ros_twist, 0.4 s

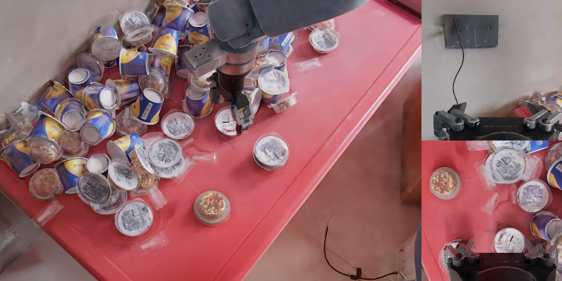R 465 -351 95, 2 1 -100, 96 -27 2, 88. L 541 201 231, 94 -17 -28, -18 -98 0, 104. Camera 134 49 892, 35 -37 -86, -73 -69 0

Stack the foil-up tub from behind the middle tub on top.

right_twist: {linear: {x: 0.200, y: 0.106, z: -0.112}, angular: {x: 0.25, y: -0.05, z: -0.51}}
right_gripper: {position: 0.088}
left_twist: {linear: {x: 0.000, y: 0.000, z: 0.000}, angular: {x: 0.00, y: 0.00, z: 0.00}}
left_gripper: {position: 0.104}
